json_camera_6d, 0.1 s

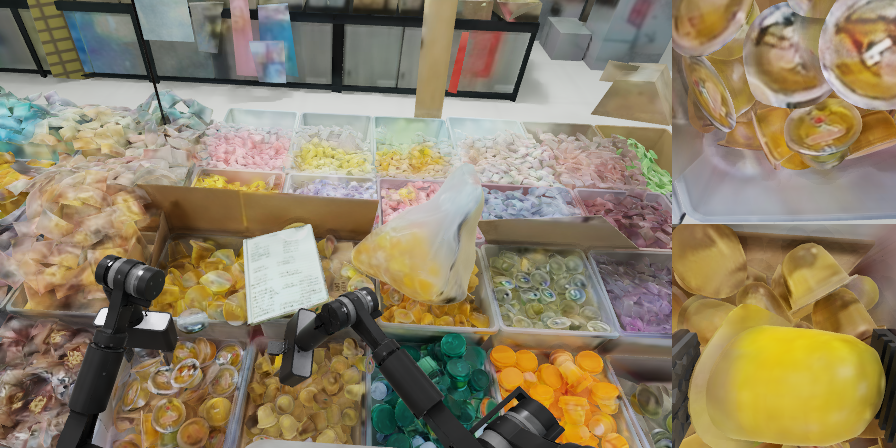R -125 317 1042, -43 52 74, 7 -80 60, 53. L -406 289 983, -4 73 68, 100 8 -3, 80. Camera 1006, 3 -73 -68
{"right": {"position": [-0.125, 0.317, 1.042], "rotation": [-0.900, -0.307, -0.309, 0.065, -0.797, 0.601], "gripper": 0.053}, "left": {"position": [-0.406, 0.289, 0.983], "rotation": [0.074, -0.676, 0.733, 0.996, 0.080, -0.027], "gripper": 0.080}}

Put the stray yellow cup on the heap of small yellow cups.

{"right": {"position": [-0.135, 0.319, 1.040], "rotation": [-0.897, -0.306, -0.320, 0.056, -0.796, 0.603], "gripper": 0.046}, "left": {"position": [-0.406, 0.289, 0.983], "rotation": [0.074, -0.676, 0.733, 0.996, 0.080, -0.027], "gripper": 0.080}}
